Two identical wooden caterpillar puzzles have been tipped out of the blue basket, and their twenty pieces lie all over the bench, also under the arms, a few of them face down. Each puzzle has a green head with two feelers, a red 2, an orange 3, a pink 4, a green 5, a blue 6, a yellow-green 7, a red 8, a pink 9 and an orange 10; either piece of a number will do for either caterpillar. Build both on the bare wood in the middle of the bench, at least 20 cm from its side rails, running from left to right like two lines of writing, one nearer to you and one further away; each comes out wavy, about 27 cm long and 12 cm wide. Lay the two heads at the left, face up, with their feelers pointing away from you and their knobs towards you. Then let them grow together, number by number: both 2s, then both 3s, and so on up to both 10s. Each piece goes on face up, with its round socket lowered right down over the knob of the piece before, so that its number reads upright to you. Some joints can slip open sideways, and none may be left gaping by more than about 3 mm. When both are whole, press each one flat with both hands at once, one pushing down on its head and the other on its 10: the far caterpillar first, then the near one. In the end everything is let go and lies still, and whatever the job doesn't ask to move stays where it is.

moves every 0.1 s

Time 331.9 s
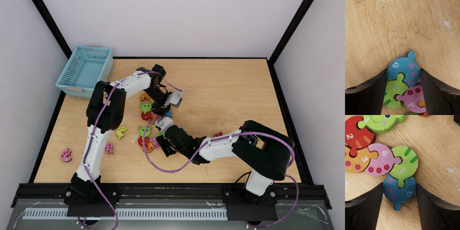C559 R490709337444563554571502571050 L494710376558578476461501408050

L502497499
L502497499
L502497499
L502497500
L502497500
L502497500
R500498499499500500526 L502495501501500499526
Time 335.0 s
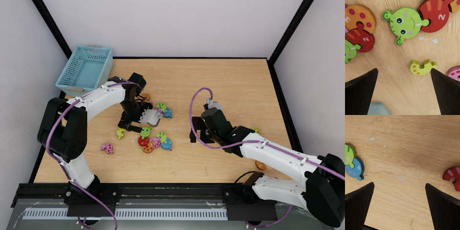C559 R528692340473576560596526512081 L456697354517598494467500406084

R539489503485521507500 L469501495507496511500
R539490503485521507500 L471501496507496509500
R539491504485521507500 L474500496507496508500
R538492504485521507500 L476499496506496507500
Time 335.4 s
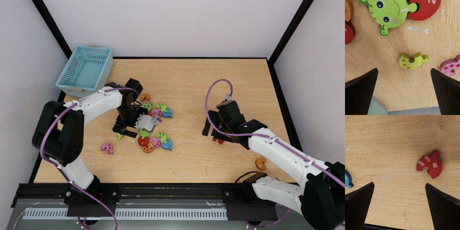C559 R543692342484583553595528485081 L449699351508600495468498405084

R538492504485521507500 L479499497506496507500
R538495503485521506500 L481499497505497506500
R539497503484521506500 L482499497505497506500
R539498502484521506500 L484498497505497505500
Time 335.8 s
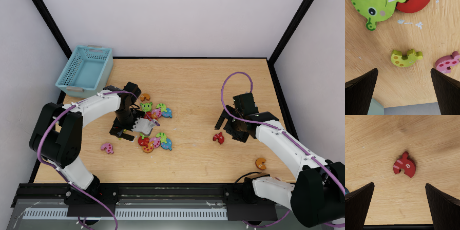C559 R557693344493590544587526459081 L445701349503600495469497405084

R539498503485521506500 L485497498505497504500
R539498504485522506500 L487497498504497503500
R539499504485522506500 L489496500504497503500
R540500504485522506500 L491495502504497502500
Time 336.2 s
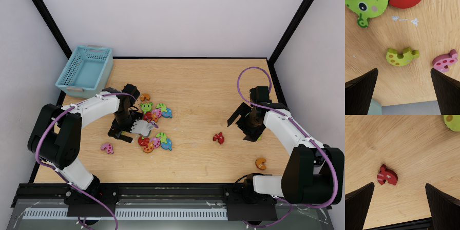C559 R569695346499595532576521438081 L443702347502600495469496405084

R539502503485522506500 L492495502504497502500
R538504502485522506500 L493495502504497502500
R534502502487520506500 L493495502504497502500
R532500503489519505500 L493495502504497502500
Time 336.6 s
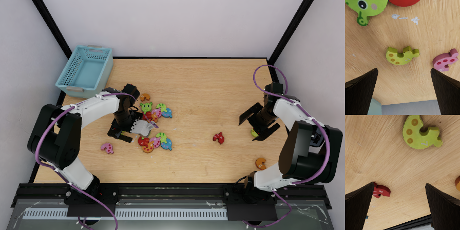C559 R583699347502599515558511419081 L442701348501600496470497405084

R527498502491517504500 L494495501504498501500
R524497503492515504500 L496496501503498501500
R516495500494511503500 L498498501
R514495500494510503500
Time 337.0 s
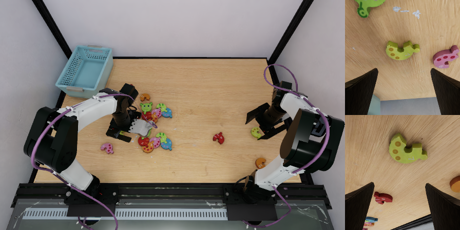C559 R590701349501600509547507412081 L441700348500600500471500404084

R514494499495509502500
R512494500496508502500
R513495500496508502500
R511495499496508502500
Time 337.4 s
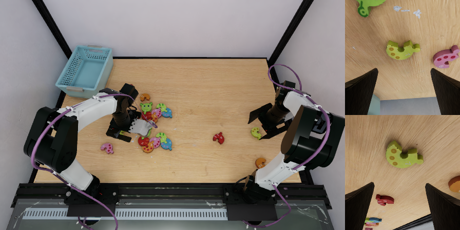C559 R593701349501600506543505410081 L441700348499600500472500404084

R511494500496507501500
R511494500496508501500
R511494500496508501500
R510494499497507502500
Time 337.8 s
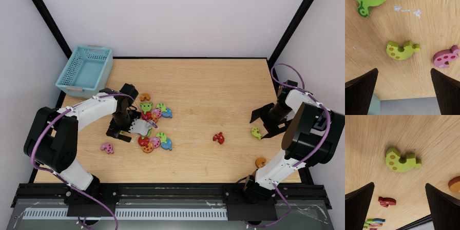C559 R595702350500600504539504408081 L441700348499600500472500404084

R510494499497506502500
R509494498497506502500
R507493499497505501500
R505493499498504501500
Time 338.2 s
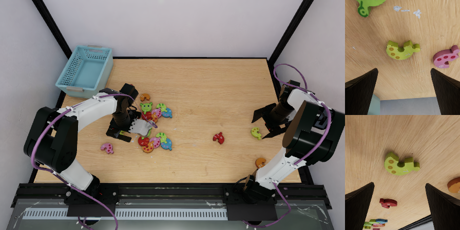C559 R597702351500600503536503407081 L441700348499600500472500404084

R504493498498504501500
R503493498498503501500
R504493498498503501500
R504493498498503501500
R503494498498503501500
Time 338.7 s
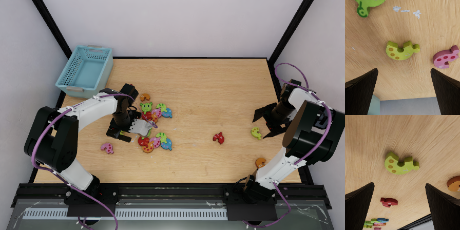C559 R597701351500600502535502407081 L441700348499600500472499404084

R502497498
R500499498
hold
hold
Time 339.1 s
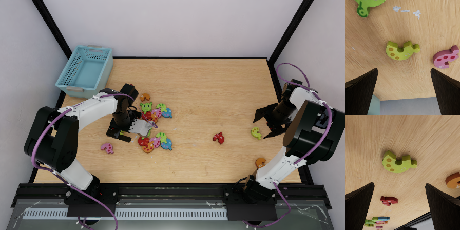C559 R598700350499600500533501406081 L441700348499600500472499404084

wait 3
R502509503502498499500 L501509502500501499500
R503516504502497499500 L501517504
R504519504502496499500 L502519504500502499500
R502522501501497499500 L500521501
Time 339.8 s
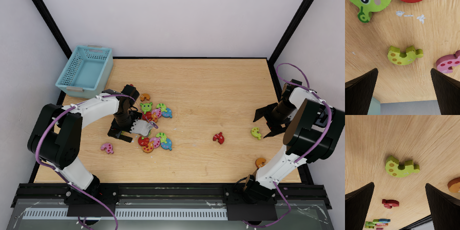C559 R599703352500600502534502406081 L441704349499600499472499404084

R500522497501498500500 L500518500
R498518496 L500514499501501499500
R498516496 L500512499
R498515497 L499511499
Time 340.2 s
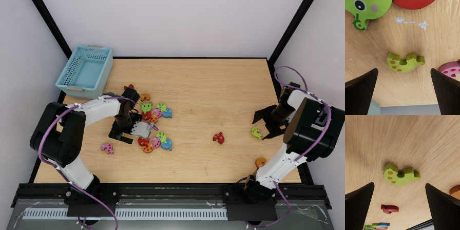C559 R599706351500600502534502406081 L441707349500600500471500404084

R498515496499498500500 L499510499
R497515495 L499511498
R497515494 L499511497
R497514494 L498510496
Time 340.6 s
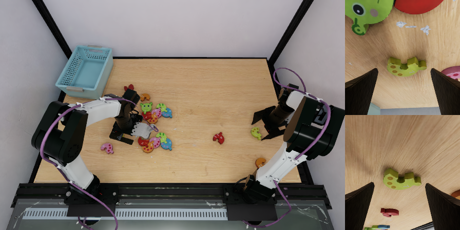C559 R599709351500600502534502406081 L442710349500600501471501404084

R496512493498498501500 L498509496
R497510494 L498506497
R497508494 L499505497
R497507494 L499504497
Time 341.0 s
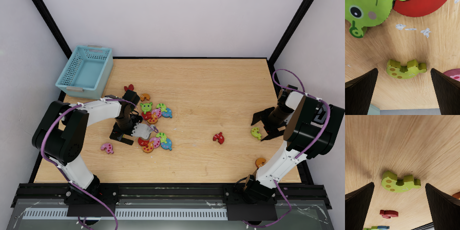C559 R599710351499600501534501406081 L442711349500600501471501404084

R497506495 L498504496
R497506495 L498504496
R497505495 L498503496
R498504496 L499501498
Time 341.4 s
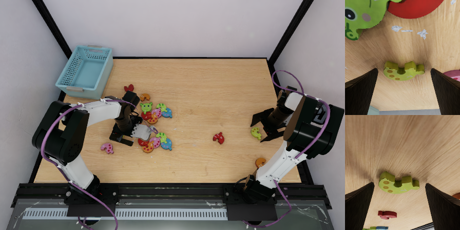C559 R598711350499600500534501406081 L441711348500600500471500404084

R499502499
hold
hold
hold
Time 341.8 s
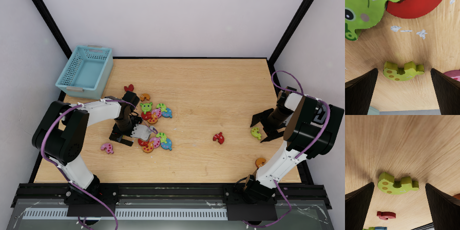C559 R598711350499600500535501406081 L441712348500600500471500404084

hold
L500500500500500500463
L500500500500500500463
L500500500500500500474
